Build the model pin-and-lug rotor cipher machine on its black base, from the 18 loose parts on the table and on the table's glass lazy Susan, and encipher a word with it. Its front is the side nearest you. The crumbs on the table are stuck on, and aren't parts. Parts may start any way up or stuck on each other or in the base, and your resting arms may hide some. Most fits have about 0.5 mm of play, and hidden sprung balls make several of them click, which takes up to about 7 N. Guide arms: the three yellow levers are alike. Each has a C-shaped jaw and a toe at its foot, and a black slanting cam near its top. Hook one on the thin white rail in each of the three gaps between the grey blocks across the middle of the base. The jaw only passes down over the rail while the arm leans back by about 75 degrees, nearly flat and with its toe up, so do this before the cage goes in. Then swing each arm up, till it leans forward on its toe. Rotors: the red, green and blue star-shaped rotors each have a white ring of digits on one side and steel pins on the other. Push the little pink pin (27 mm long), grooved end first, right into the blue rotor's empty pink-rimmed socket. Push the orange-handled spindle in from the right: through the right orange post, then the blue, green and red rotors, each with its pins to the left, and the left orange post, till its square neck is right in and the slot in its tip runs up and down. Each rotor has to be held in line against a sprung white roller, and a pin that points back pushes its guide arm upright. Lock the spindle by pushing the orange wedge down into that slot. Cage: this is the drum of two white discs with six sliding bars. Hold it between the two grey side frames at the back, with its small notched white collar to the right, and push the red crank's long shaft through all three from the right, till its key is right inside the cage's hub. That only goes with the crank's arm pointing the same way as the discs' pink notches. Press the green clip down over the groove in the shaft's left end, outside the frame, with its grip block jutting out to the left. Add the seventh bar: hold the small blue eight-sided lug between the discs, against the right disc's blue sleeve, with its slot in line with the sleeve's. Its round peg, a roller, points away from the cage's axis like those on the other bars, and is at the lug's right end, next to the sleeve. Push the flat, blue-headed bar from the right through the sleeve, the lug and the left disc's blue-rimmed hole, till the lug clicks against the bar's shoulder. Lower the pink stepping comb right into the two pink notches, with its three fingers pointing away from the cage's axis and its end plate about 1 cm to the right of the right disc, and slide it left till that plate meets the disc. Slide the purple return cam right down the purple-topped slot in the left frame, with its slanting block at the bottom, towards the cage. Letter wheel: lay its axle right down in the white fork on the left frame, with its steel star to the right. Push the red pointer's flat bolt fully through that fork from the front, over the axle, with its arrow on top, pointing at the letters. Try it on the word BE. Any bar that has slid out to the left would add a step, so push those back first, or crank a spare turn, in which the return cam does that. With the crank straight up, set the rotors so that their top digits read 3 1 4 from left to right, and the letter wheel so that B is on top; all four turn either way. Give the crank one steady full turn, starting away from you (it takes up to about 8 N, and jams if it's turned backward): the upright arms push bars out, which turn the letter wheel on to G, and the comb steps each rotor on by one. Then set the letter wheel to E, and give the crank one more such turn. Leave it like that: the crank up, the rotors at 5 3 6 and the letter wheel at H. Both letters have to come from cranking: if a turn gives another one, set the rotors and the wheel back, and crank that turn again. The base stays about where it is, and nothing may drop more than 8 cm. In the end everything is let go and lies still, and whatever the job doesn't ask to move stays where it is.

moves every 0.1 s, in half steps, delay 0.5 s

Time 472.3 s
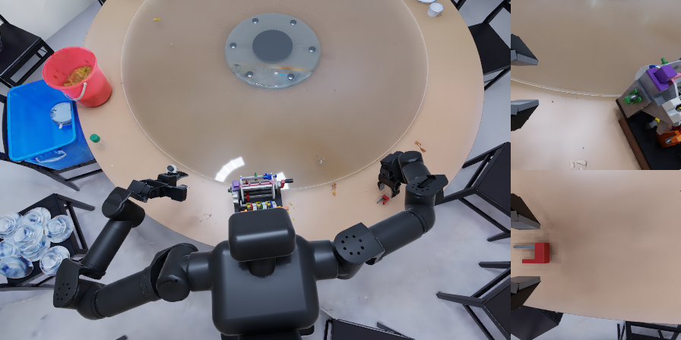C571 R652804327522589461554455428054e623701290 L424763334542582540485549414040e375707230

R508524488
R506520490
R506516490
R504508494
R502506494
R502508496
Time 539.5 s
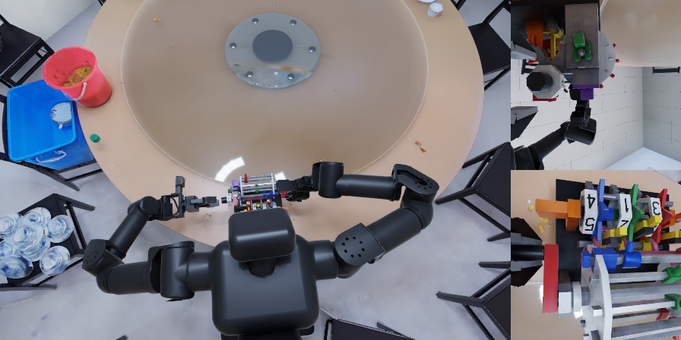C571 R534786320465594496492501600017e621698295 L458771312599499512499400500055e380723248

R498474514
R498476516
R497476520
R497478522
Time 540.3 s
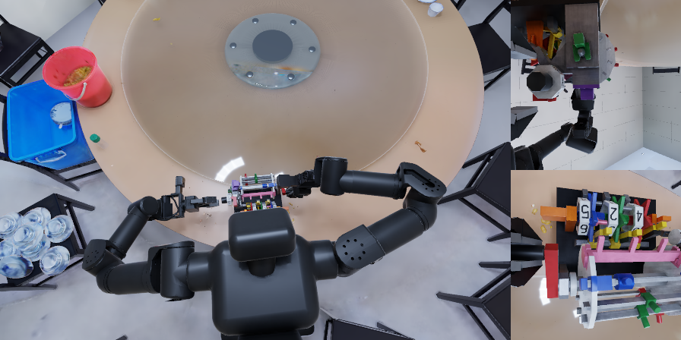C571 R534777322465593496492501600017e621694295 L458771312599499512499400500055e380723248

R499492522
R499496518
R499496518
R499496518
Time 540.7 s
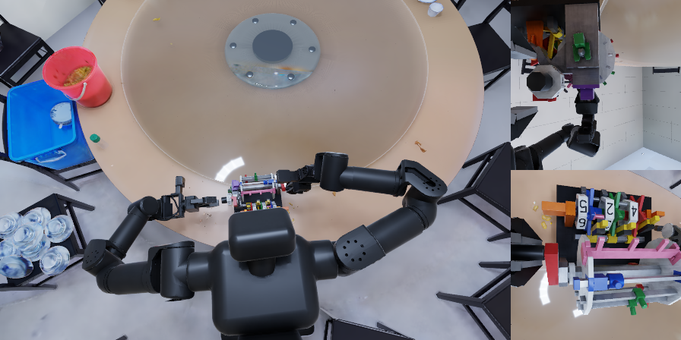C571 R533774326465593495492502600017e621693296 L458771312599499512499400500055e380723248

R500498510e500508500
R500500508e500510500
R500500506
R500500508
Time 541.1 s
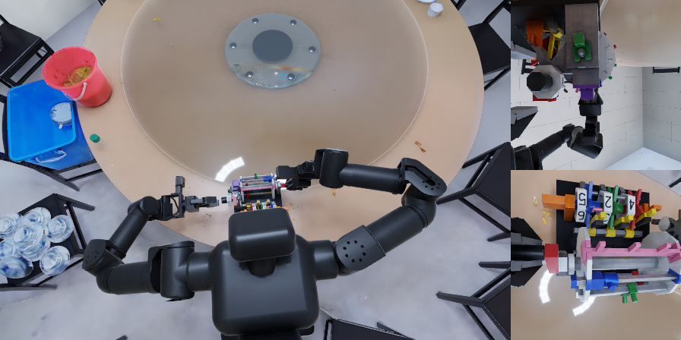C571 R533772329465593496492501600017e620693297 L458771312599499512499400500055e380723248

R500500506
R498500506
R500500504
hold
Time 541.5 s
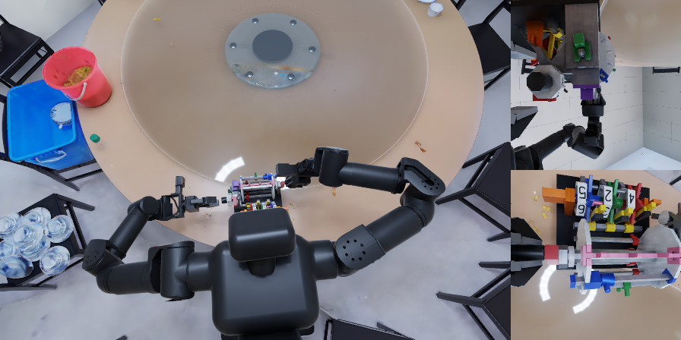C571 R533772331465593497492501600017e620694297 L458771312599499512499400500055e380723248

hold
hold
L500500500514502502500
L498500500530502503500
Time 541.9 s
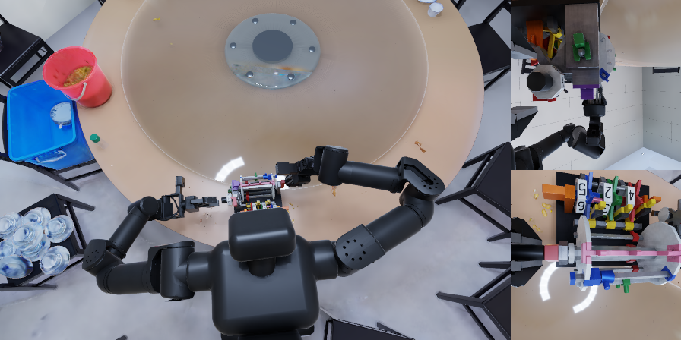C571 R533772333465593497492501600017e619694298 L458771312599499512499400500055e380723248

L498498500534500503500
L498498498532500503500
L500498498534502503500
L500498498534502503500
L500498498534500503500
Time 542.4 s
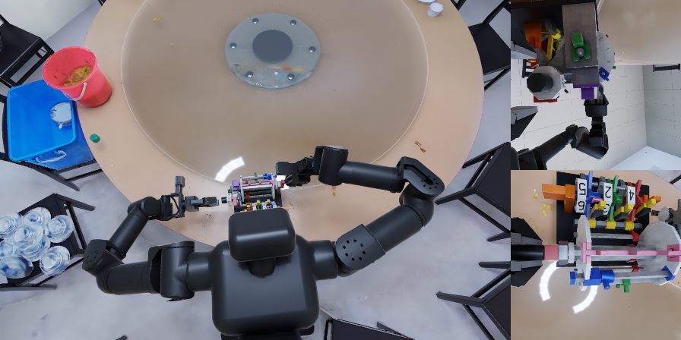C571 R533772333465593497492501600017e619694298 L458771312599499511500400492055e380723247

L498500498534500503500
L498500498532502503500
L500498500532502503500
L502498500534500503500
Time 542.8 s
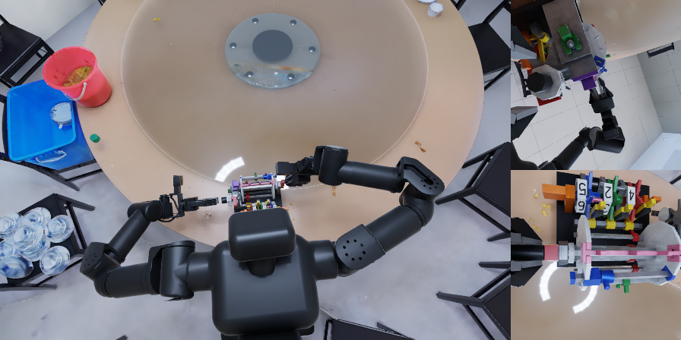C571 R533772333465593496492501600017e619694298 L458771312599499510502406467055e379722244

L502498498534500501500
L502500498518500499500
hold
hold
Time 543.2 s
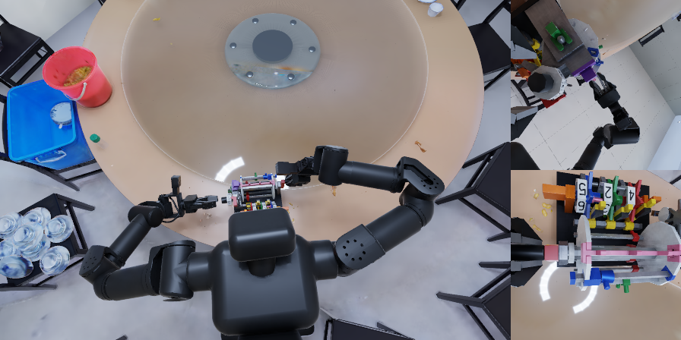C571 R533772333465593496492501600017e619694298 L457771313600499509504417444055e380722242

hold
L512500504
L524502503
L528500501500500496500
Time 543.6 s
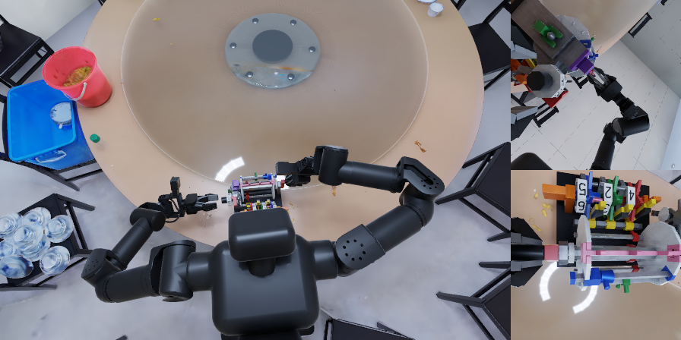C571 R533772333465593496492501600017e619694298 L458771312600498509505428430055e381724240

L524500501
L520500501
L512498500
L510500498
L512500500
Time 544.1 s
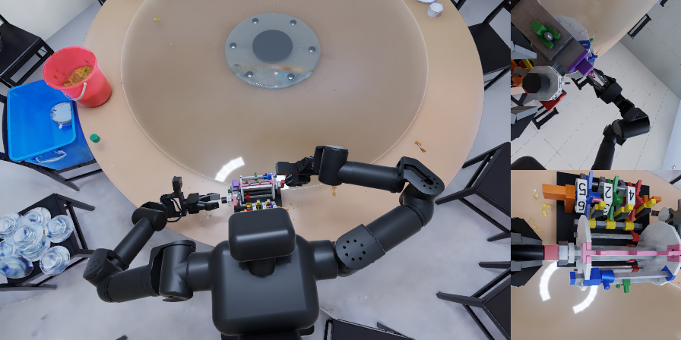C571 R533772333465593496492501600017e619694298 L460771313600498509505428430055e381725240

L514500500
L514500500
L514500500
L510498500
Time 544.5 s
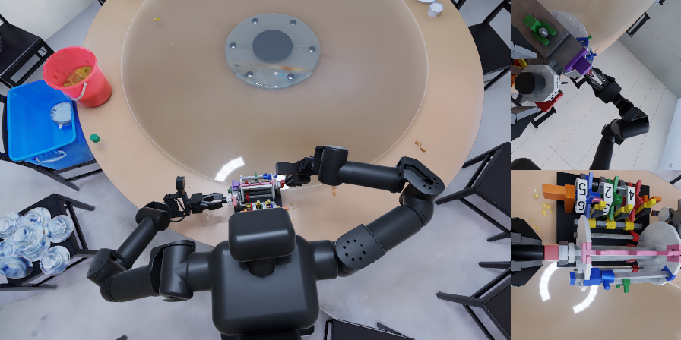C571 R533772333465593496492501600017e619694298 L463771313599497510505428430055e383727240

L504498498
hold
hold
L502500498500502500460
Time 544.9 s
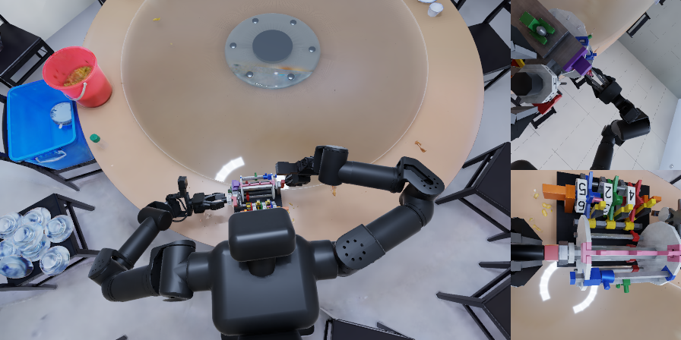C571 R533772333465593496492501600017e619694298 L465772314599497510505428430055e383728240

L502500498500502500460
L502500500500500500460
L500500500500500500475
L500500500500500500474
